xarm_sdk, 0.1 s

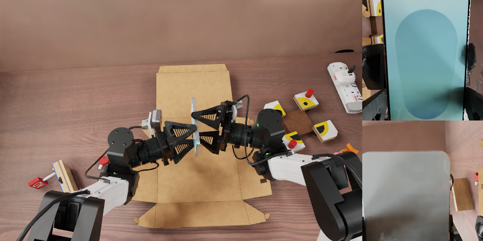R 383 8 196, 28 96 -3, -12 0 -99, 93. L 347 22 209, 31 -95 -4, 7 -1 100, 71. Camera 10 55 898, 49 -1 -87, -4 -100 -1
right.set_servo_cartesian([382.8, 8.3, 195.7, -91.8, 6.5, -16.2])
right.set_gripper_position(816)
left.set_servo_cartesian([347.2, 21.6, 209.3, 92.1, 3.6, 18.5])
left.set_gripper_position(619)

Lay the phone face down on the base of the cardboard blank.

right.set_servo_cartesian([391.0, 7.8, 206.5, -90.9, 5.4, -17.7])
right.set_gripper_position(825)
left.set_servo_cartesian([346.2, 22.8, 222.4, 90.9, 0.7, 19.4])
left.set_gripper_position(255)
